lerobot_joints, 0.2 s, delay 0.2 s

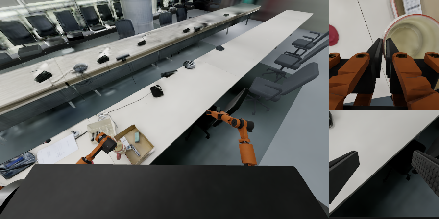R joints 112 -78 -85 -77 17 52 -8, 625 -395 297, 76 1 -65, -2 -100 -3, 73. L joints -79 -80 123 -111 12 97 -57, 339 402 183, 14 20 -97, 42 -90 -13, 5. Torso joints 240. Base. Camera 58 0 1043, 61 0 -79, 1 -100 0
{"right_j1.pos": 112.2, "right_j2.pos": -77.6, "right_j3.pos": -85.3, "right_j4.pos": -77.2, "right_j5.pos": 17.3, "right_j6.pos": 51.9, "right_j7.pos": -7.6, "right_grip.pos": 100, "left_j1.pos": -79.5, "left_j2.pos": -80.2, "left_j3.pos": 122.9, "left_j4.pos": -111.5, "left_j5.pos": 11.8, "left_j6.pos": 97.1, "left_j7.pos": -57.1, "left_grip.pos": 7, "t1.pos": 240.1, "forward.pos": 0.0, "left.pos": 0.0, "turn_left.pos": 0.0}

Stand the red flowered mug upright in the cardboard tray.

{"right_j1.pos": 112.2, "right_j2.pos": -77.6, "right_j3.pos": -85.3, "right_j4.pos": -77.2, "right_j5.pos": 17.3, "right_j6.pos": 51.9, "right_j7.pos": -7.6, "right_grip.pos": 100, "left_j1.pos": -83.0, "left_j2.pos": -86.6, "left_j3.pos": 127.2, "left_j4.pos": -106.3, "left_j5.pos": 15.8, "left_j6.pos": 99.0, "left_j7.pos": -57.7, "left_grip.pos": 0, "t1.pos": 240.1, "forward.pos": 0.0, "left.pos": 0.0, "turn_left.pos": 0.0}
